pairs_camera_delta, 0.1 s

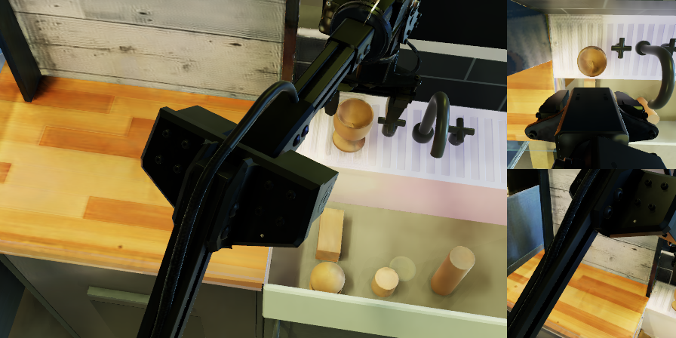R 116 -69 679, -2 49 87, 99 13 -5, 55. Camera 764, 0 -50 -87

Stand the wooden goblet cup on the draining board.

done
